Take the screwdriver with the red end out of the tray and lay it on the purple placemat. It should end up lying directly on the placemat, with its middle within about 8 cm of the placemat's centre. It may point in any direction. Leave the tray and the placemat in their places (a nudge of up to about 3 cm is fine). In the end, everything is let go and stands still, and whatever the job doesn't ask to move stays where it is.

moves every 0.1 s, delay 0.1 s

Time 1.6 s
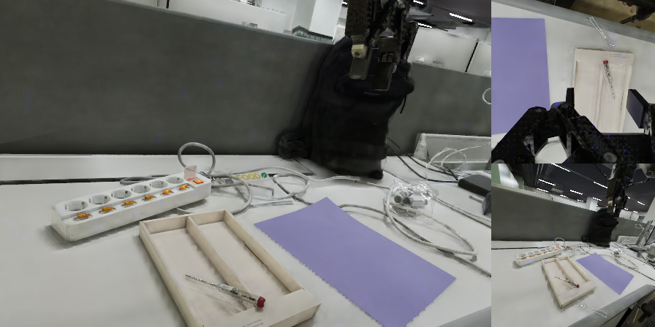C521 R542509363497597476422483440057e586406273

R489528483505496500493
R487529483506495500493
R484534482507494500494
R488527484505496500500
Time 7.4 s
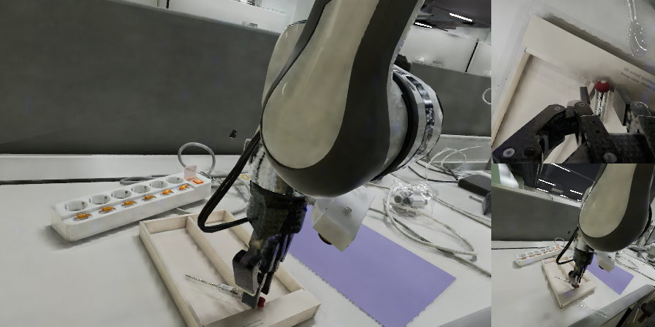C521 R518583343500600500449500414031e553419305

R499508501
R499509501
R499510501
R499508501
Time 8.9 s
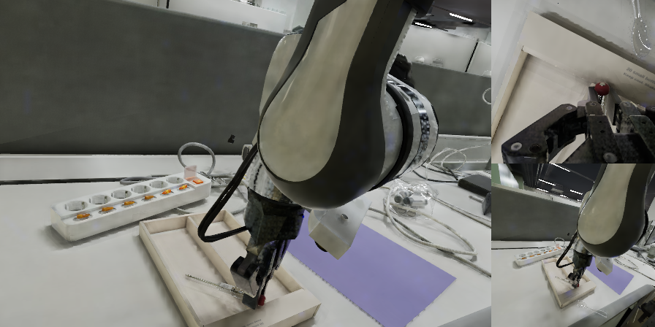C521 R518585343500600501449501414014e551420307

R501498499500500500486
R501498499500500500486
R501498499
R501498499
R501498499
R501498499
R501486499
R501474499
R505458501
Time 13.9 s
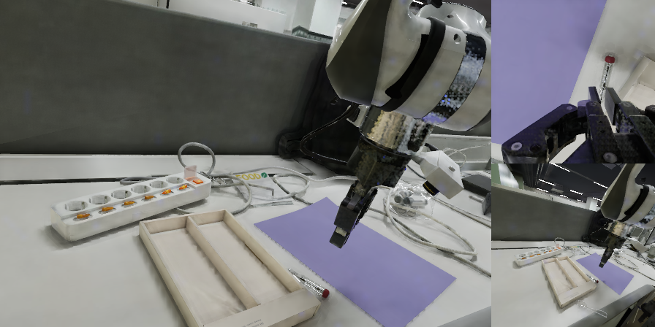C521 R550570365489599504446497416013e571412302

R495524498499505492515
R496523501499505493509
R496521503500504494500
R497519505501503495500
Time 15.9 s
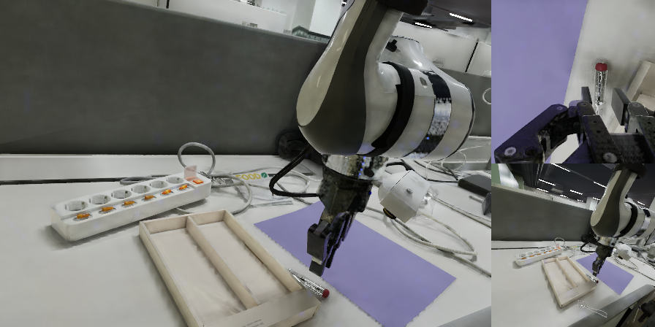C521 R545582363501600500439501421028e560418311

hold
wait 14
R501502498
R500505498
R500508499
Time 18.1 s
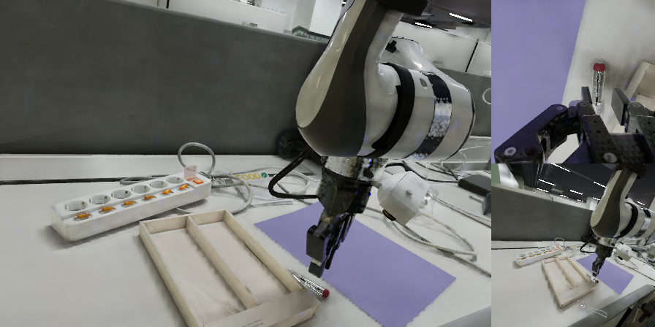C521 R545582362501600501440501420028e560419311

R500518502
R499516503
R499516504
R498516505
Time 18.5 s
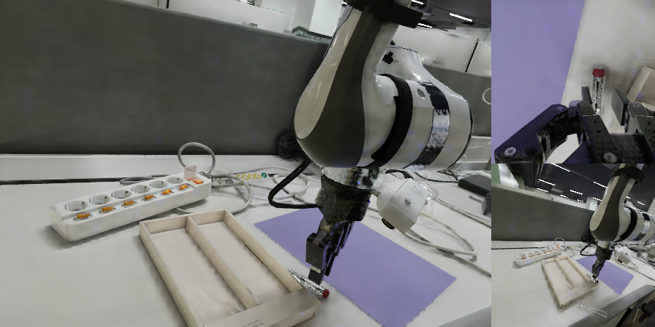C521 R545585361501600501440501420028e559420313

R498515506
R498516506
R498517506
R498516506
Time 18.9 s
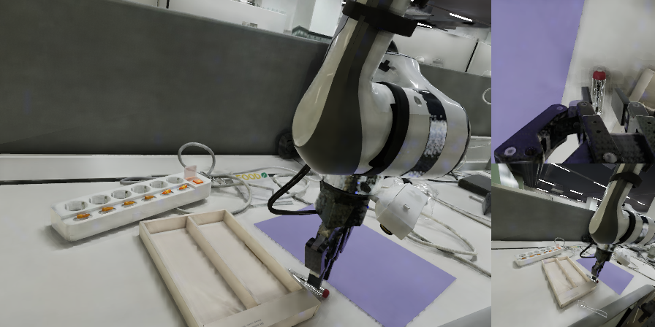C521 R545587361501600501439501421028e558422315

R498516506
R498517506
R498515506
R498516505
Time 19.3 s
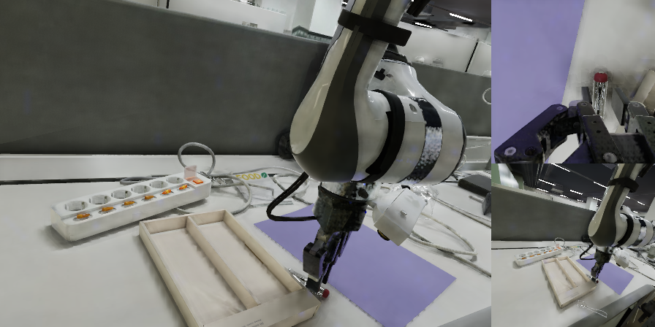C521 R545589361501600501439501421028e557423317

R498517505
R498516505
R498517505
R498518505
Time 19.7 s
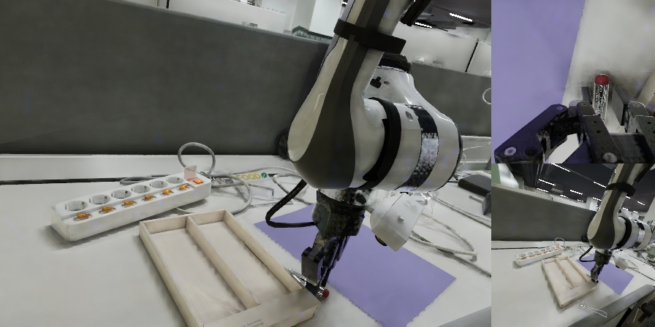C521 R545591361501600501439501421028e557425319

R498516505
R498517505
R500500500
hold
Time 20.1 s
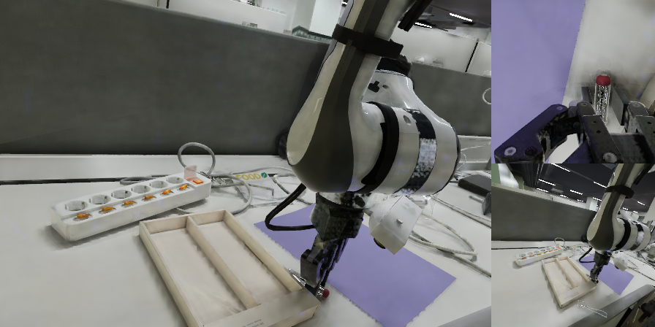C521 R545592362501600501439501421028e557425320

hold
hold
R500500500500500500492
R500499499500500500492
R499499499500500500474
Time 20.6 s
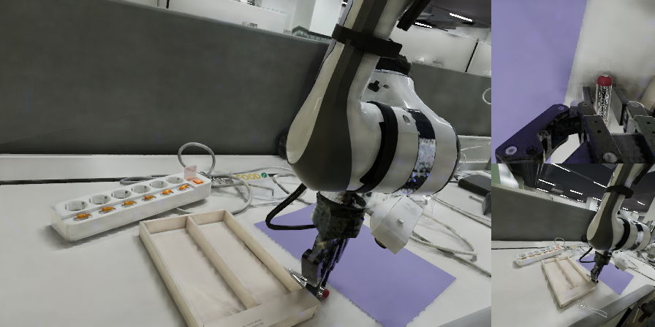C521 R546592362501600501439502421022e557425320

R498500499500500500480
R499500499500500500483
R499500499500500500486
R500500500500500500486
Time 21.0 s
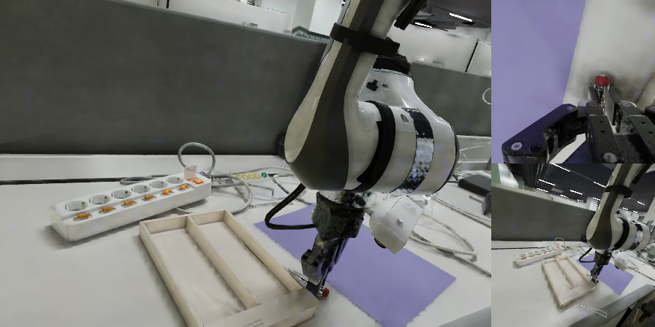C521 R545591362501600501439502421013e557425319

R500500500500500500486
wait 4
R500490500
R500480500
R503467502
R506457504
R505464503
R504476500
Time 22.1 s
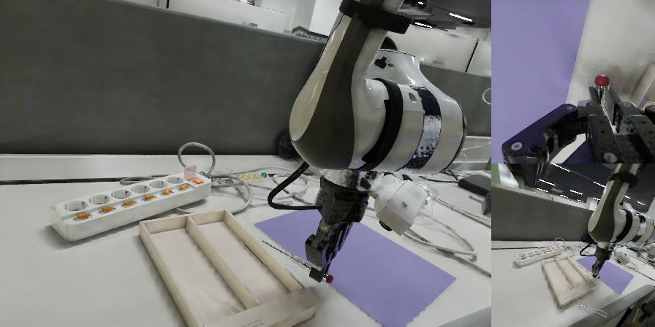C521 R546584363501600502439502421013e558421313

R503488497
R503497497
R503501498
R503501499
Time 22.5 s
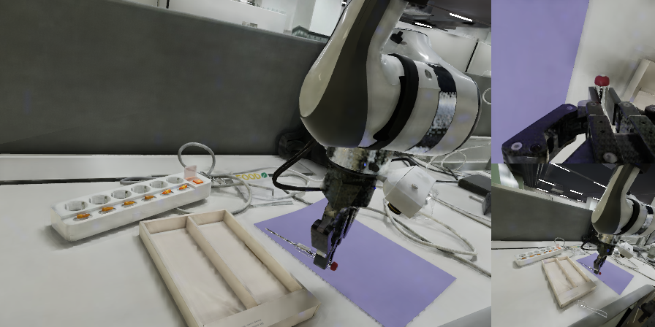C521 R546579363500600502439501421013e561417308

R502501500
hold
hold
hold
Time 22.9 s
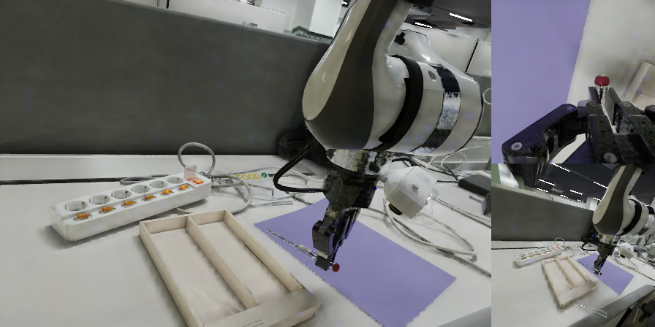C521 R547579363501600501439502421013e561417308

hold
R511498510
R521496518
R532496527
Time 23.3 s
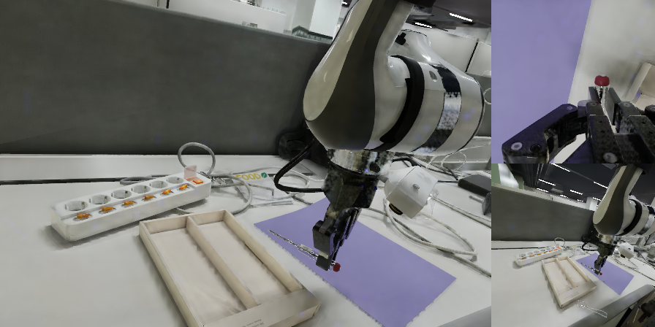C521 R548579363501600501438502421013e561417309

R538497533
R540498535
R529500527
R528504527
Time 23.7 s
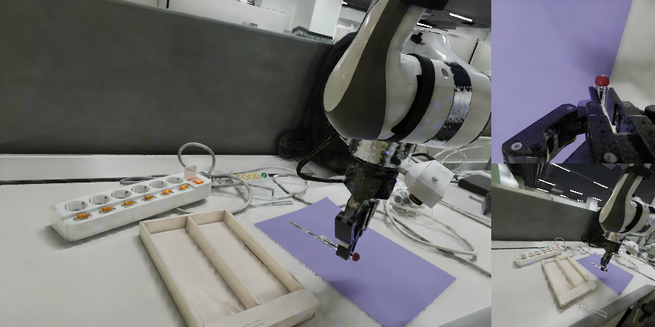C521 R558578371501600502437502422013e565417311

R528509528499497500490
R533512532499497500490
R527511526
R527517527
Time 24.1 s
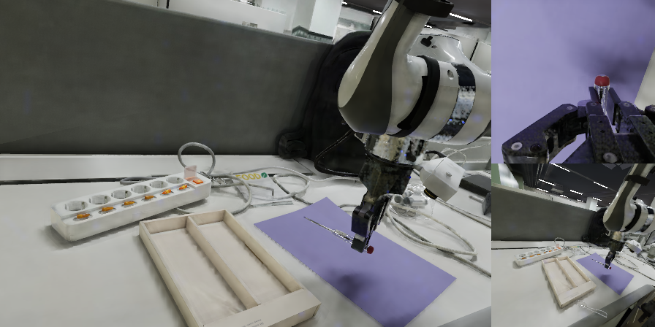C521 R567578378501600502437502422013e568418315

R526521527
R529526530
R521523524
R516527521
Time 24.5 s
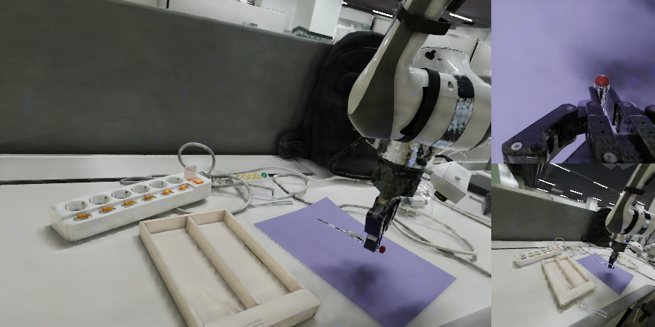C521 R576581384502600501438502422013e570422321

R510530517
R504528513
R501525511
R499518510501499501523
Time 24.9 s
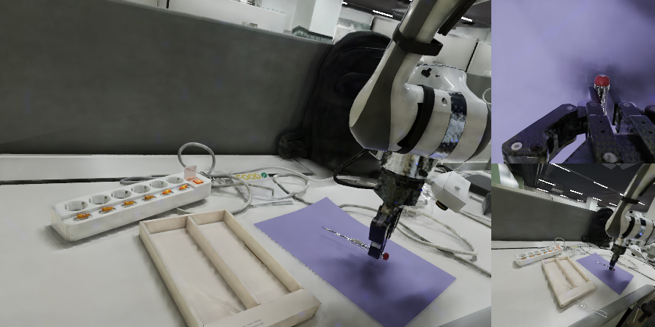C521 R580587387502600499438501421013e572426327

R498512509502499501523
R498509509502499501522
R498507508502500501514
R498507507502500501505
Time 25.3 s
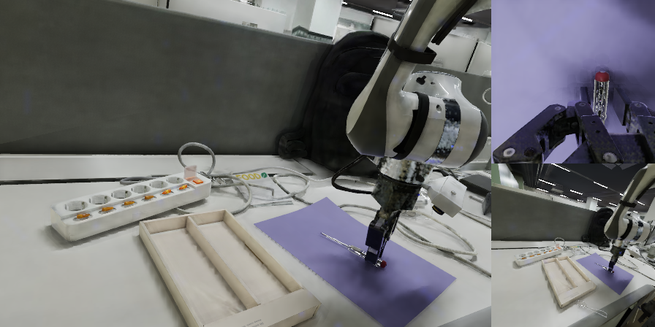C521 R580589388502600499439501421033e571428329

R498507506
R499507505
R500505503
R501503502
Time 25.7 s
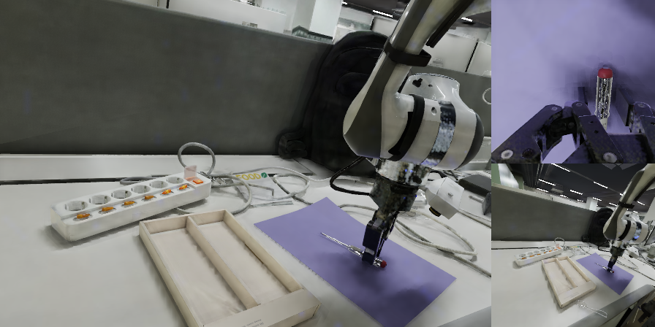C521 R579590389502600500439501421035e571429330

hold
hold
hold
R499488499500500500524
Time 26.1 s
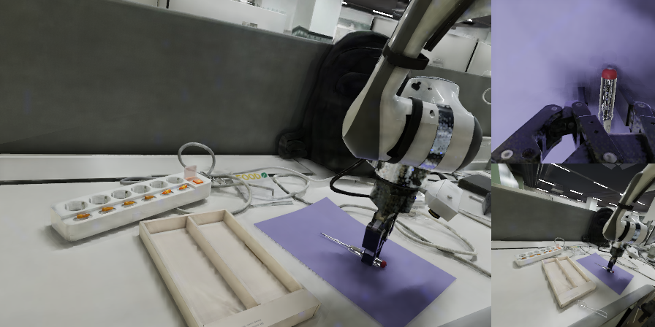C521 R580591390502600501439501421035e571430331

R499477499500500500524
R499457499500500500540
R499440496500500500540
R498428491499499500531
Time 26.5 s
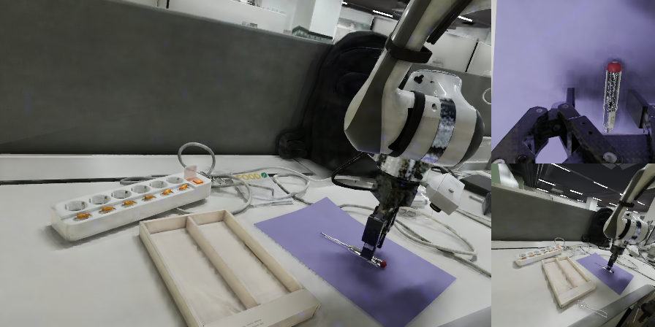C521 R580587392501600502439503421060e572427328

R497424486498500500523
R496443482498501500514
R497464481498501500505
R498483481497501500500
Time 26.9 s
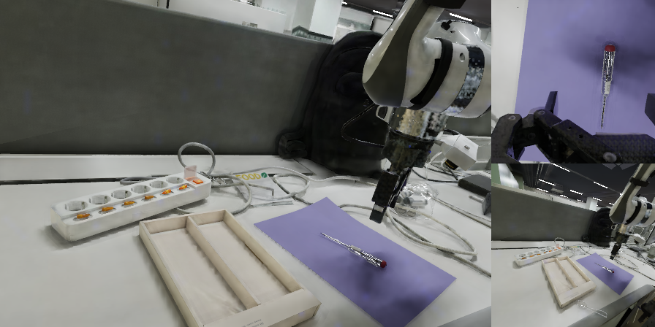C521 R579569394501600504440503420088e573418316

R500495482497501499500
R501498485497501498500
R501498487497501498500
R500496491
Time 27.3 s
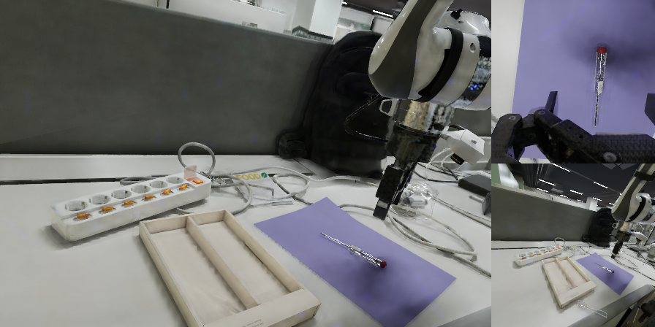C521 R580567391501600502440502420088e574416312

R499495494
R499495497
R500497499
hold
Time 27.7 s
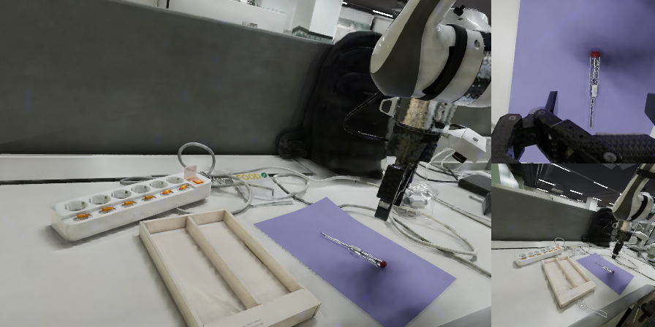C521 R579566389502600501439502421088e574415311

hold
hold
hold
hold
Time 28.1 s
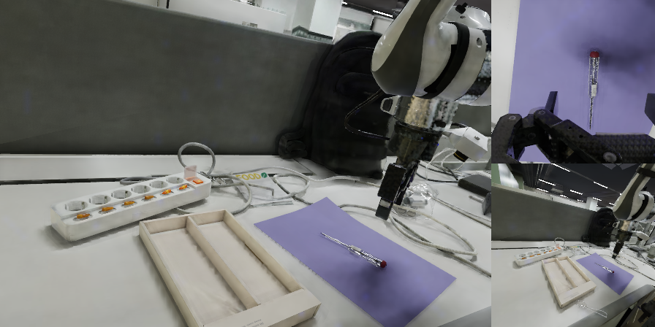C521 R579565389501600501439501421088e574415310

hold
hold
hold
hold
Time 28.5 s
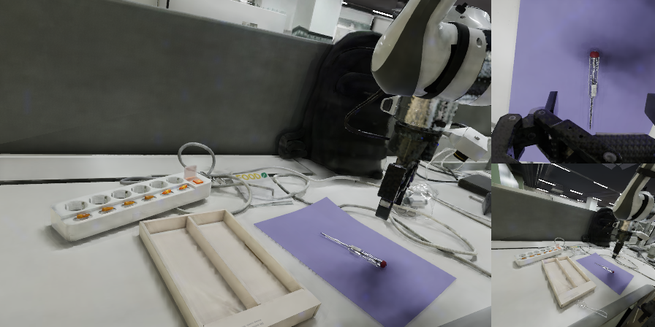C521 R579565389501600501439501421088e574415310

hold
hold
hold
hold
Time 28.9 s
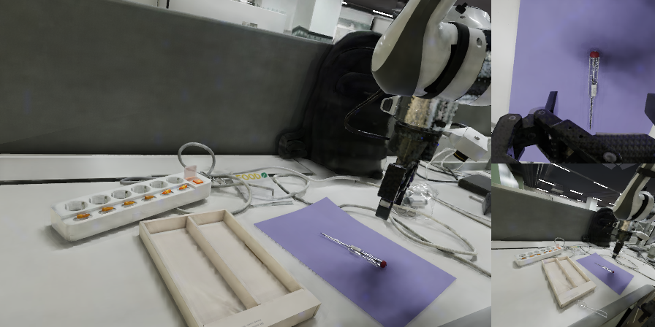C521 R579565389501600501439501421088e574415310

hold
hold
hold
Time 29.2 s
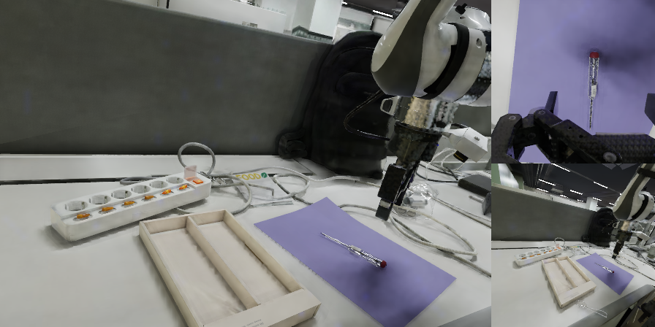C521 R579566389501600501439501421088e574415311

hold
R500500502
R500500502
done
